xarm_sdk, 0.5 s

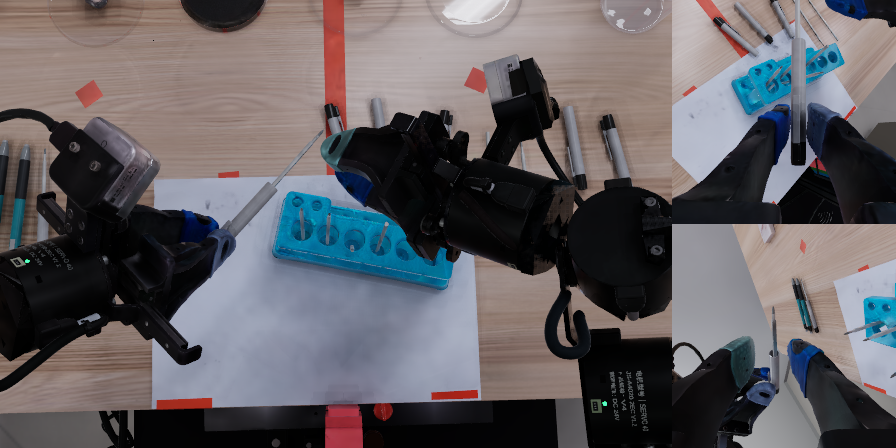R 268 1 193, 40 79 -47, -33 -36 -87, 22. L 218 83 187, 30 -70 -64, -62 -66 42, 9. Camera 157 8 698, 13 -1 -99, -3 -100 0
right.set_servo_cartesian([268.0, 0.5, 192.8, -118.5, 6.6, -30.3])
right.set_gripper_position(194)
left.set_servo_cartesian([218.4, 83.3, 186.6, 146.6, -39.5, -20.6])
left.set_gripper_position(86)

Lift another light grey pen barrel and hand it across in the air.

right.set_servo_cartesian([258.2, -70.2, 177.9, -128.3, 1.4, -33.6])
right.set_gripper_position(219)
left.set_servo_cartesian([219.0, 117.9, 166.1, 152.9, -39.8, -16.6])
left.set_gripper_position(0)
